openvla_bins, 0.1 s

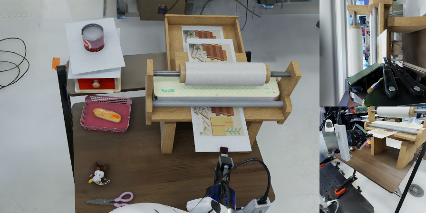R 171 122 953, 17 -78 61, -5 61 79, 1. Camera 1093, 6 -54 -84

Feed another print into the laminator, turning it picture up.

128 126 130 128 128 128 0
